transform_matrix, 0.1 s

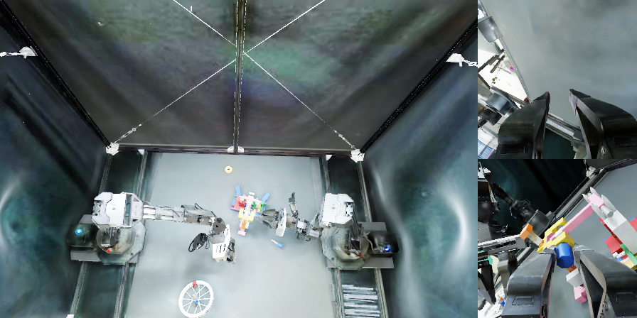R 89 -97 120, 26 96 6, 70 -15 -69, 17. L -78 -3 107, -53 -36 -77, 84 -9 -53, 22. Camera -202 5 1269, 43 -2 -90, 2 -100 3
right matrix: 0.660 0.704 0.261 0.089 -0.221 -0.150 0.964 -0.097 0.718 -0.694 0.057 0.120; gripper: 0.017
left matrix: -0.125 0.841 -0.527 -0.078 0.930 -0.086 -0.358 -0.003 -0.347 -0.534 -0.771 0.107; gripper: 0.022

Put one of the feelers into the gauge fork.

right matrix: 0.660 0.704 0.262 0.088 -0.223 -0.149 0.963 -0.097 0.717 -0.694 0.058 0.120; gripper: 0.030
left matrix: -0.124 0.841 -0.527 -0.078 0.930 -0.087 -0.357 -0.002 -0.346 -0.534 -0.771 0.107
